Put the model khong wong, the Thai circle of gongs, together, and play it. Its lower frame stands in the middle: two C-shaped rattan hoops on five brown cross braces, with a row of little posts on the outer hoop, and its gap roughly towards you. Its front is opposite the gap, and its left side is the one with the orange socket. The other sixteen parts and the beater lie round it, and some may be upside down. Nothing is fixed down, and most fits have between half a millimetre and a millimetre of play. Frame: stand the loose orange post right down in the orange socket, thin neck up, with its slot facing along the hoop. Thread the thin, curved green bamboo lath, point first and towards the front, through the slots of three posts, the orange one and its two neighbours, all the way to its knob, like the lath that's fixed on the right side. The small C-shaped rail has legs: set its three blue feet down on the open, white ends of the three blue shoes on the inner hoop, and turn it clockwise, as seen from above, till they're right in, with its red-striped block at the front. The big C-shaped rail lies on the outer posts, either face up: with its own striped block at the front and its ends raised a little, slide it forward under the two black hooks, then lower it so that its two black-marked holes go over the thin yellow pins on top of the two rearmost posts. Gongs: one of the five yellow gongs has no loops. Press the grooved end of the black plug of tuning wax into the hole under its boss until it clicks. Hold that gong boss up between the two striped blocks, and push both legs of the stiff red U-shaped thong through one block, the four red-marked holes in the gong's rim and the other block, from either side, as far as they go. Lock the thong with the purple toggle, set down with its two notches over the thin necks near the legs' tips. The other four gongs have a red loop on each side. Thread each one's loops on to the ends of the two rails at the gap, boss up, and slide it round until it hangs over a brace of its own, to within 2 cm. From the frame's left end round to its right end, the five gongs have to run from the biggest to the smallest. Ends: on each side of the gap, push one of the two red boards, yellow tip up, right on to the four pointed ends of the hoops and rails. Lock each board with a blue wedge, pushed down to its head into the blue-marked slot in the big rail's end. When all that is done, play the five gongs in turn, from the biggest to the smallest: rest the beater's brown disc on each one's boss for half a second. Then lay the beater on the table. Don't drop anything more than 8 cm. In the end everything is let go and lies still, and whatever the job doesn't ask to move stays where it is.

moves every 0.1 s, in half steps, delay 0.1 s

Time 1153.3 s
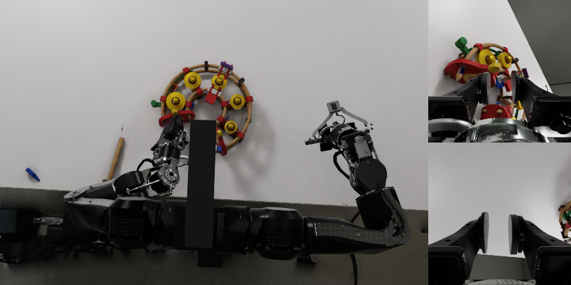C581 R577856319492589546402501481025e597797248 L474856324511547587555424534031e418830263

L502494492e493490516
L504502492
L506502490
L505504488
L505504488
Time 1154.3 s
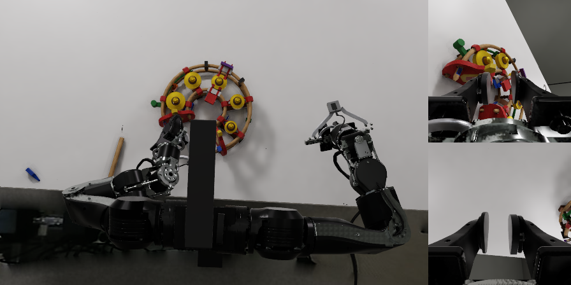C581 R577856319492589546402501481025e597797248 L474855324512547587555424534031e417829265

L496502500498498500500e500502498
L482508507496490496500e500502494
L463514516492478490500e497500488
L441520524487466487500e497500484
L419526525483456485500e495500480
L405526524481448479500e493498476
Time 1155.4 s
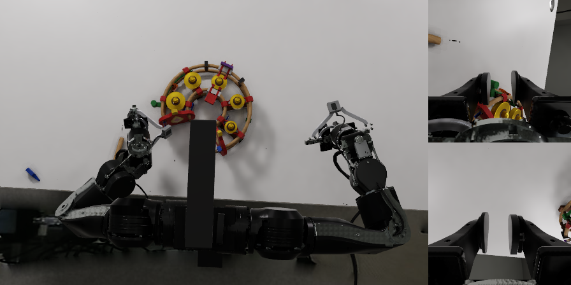C581 R577856319492589546402501481025e597797248 L441865328480572566486431571031e415828256

L401510488493442470500e493494474
L415506486493448474500e495494478
L427502487495456478500e495496482
L446500490499466484500e497496486
L464500494500480490500e498498490
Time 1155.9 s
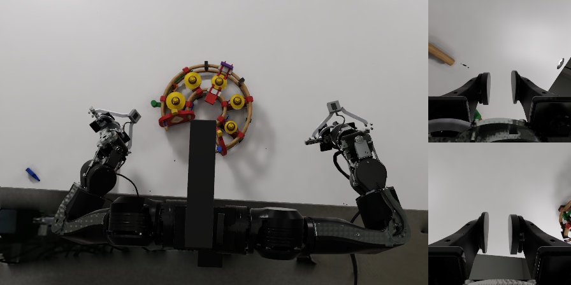C581 R577856319492589546402501481025e597797248 L423867326474581553445442560031e414828251

L482500495500490496500e500498496
L490500498
L494500500
L494498502
L496498502
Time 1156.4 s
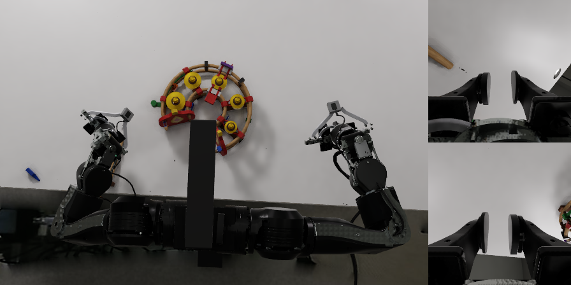C581 R577856319492589546402501481025e597797248 L422867325473581552442444558031e414827250

L494498502
L494498502
L496500502
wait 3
L496502498500498498500e500500498
L482508495500488492500e502500494
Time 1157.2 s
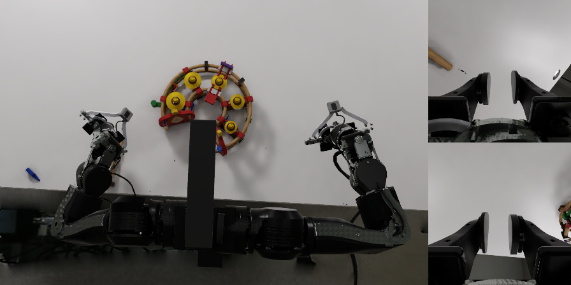C581 R577856319492589546402501481025e597797248 L420867325473581551440444557031e414827249

L462516492501472482500e503502488
L441524482501458474500e505504480
L425528473505446468500e507504474
L410532464508434464500e511504468
L398532450510426464500e511504466
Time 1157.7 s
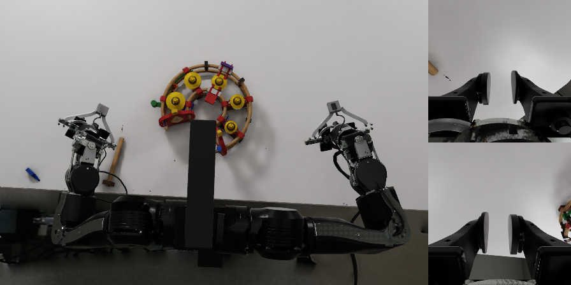C581 R577856319492589546402501481025e597797248 L405871322473585545413459526031e415827245

L389530439512422463500e512502463
L385526427517420465500e512502461
L384520417521418469500e512500461
L392516410521420473500e512498461
L404514408519428479500e511498466
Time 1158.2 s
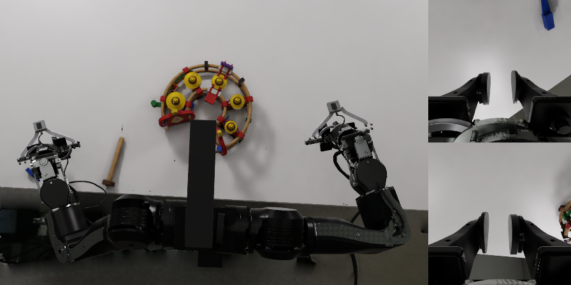C581 R577856319492589546402501481025e597797248 L377875306469586541410488457031e417827238

L420510415515440485500e509498472
L443508428512454490500e507498478
L466506453508472494500e505498486
L489504478504490496500e504500492
L500504494
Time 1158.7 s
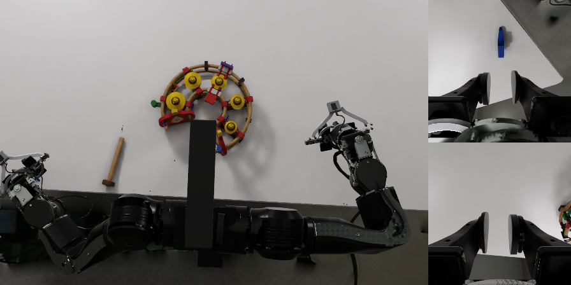C581 R577856319492589546402501481025e597797248 L364876293462585537430500429031e418827233

L502504498
L502504498
hold
hold
hold
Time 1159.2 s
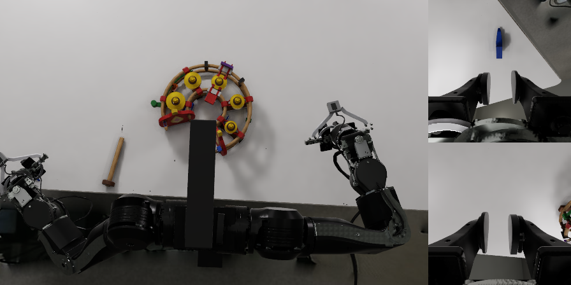C581 R577856319492589546402501481025e597797248 L364876292463585537430500429031e418827233

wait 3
L500510500
L500518500
L502522502
L504522506
L502520506
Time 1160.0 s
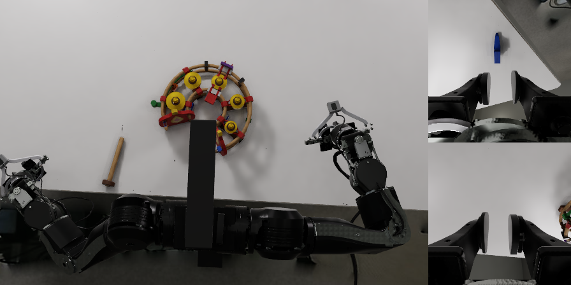C581 R577856319492589546402501481025e597797248 L364879292463585537430501429031e419828234

L502518506
L502514506
L502512506
L502512506
L502512506
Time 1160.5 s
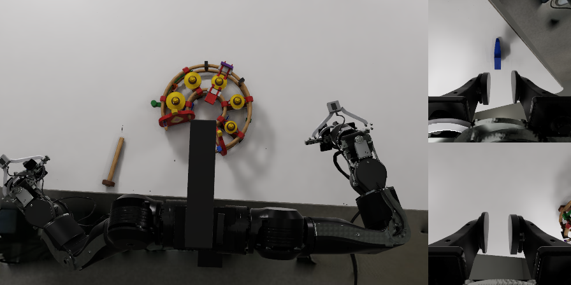C581 R577856319492589546402501481025e597797248 L363883292463585537430501428031e419828235

L502512506
L502510506
L502508506
L502508506
L502508504
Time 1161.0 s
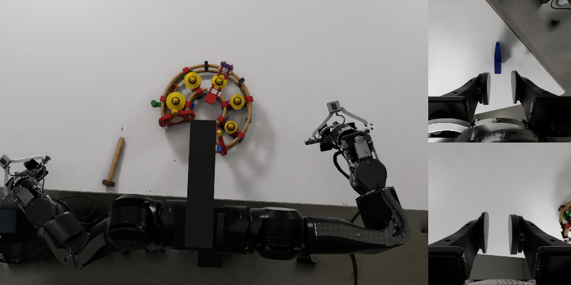C581 R577856319492589546402501481025e597797248 L363885292463585537430501428031e419829237

L502508504
L502506504
L504506506
L502506506
L502508506
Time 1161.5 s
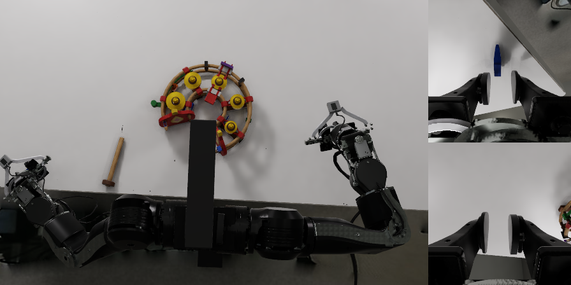C581 R577856319492589546402501481025e597797248 L363886292463585537430501428031e419829237

L502508504
L502506504
L502506504
L502506506
L502506506
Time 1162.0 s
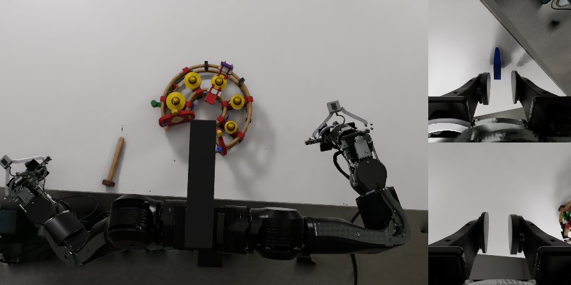C581 R577856319492589546402501481025e597797248 L363888292463585537430501428031e419829238

L502504506
L502502504
L502500504
L502500504498502500468
L502502504498500500468
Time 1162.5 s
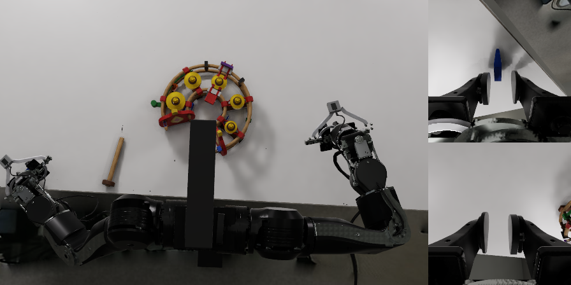C581 R577856319492589546402501481025e597797248 L363888292463585537430501429018e419829238

L502500504500500500482
L500500502500500500490
L500500500500500500490
L500500500500500500490
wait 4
L502488498
L502476498
L502468498
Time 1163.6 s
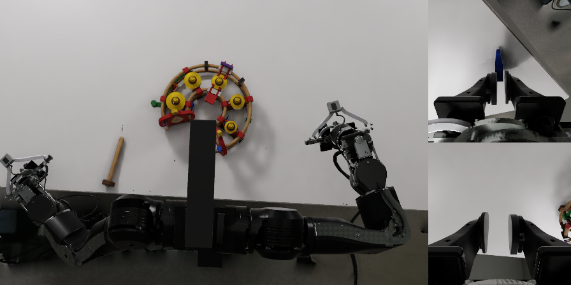C581 R577856319492589546402501481025e597797248 L364886293464585537429501429010e419829238

L498466494
L498466494
L498472494
L498472494
L500468494
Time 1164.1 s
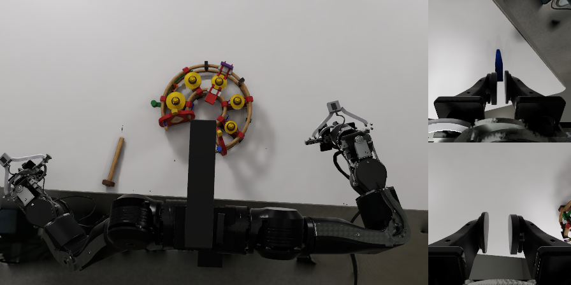C581 R577856319492589546402501481025e597797248 L365880292464586537429501429010e419828234

L498464494
L496464496
L496464494
L496468496
L496480496
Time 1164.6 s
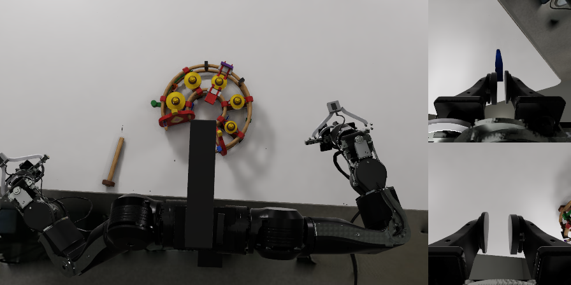C581 R577856319492589546402501481025e597797248 L366873292464586537430501429010e419827232

L496490498
L496496498
L496496498
L496496498
L496496500
hold
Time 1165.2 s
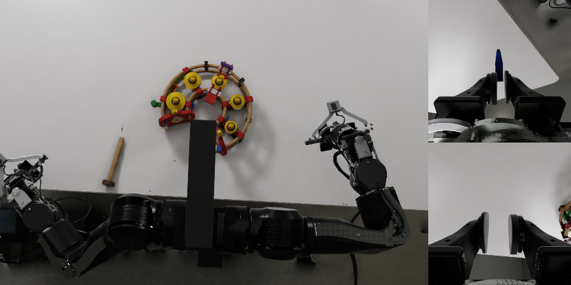C581 R577856319492589546402501481025e597797248 L365872291463585537430501429010e419826231

hold
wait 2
L506504502502498502490e512510503
L520516505e539534512
L542534510504498502490e573560529
L567552515506498498490e602576548
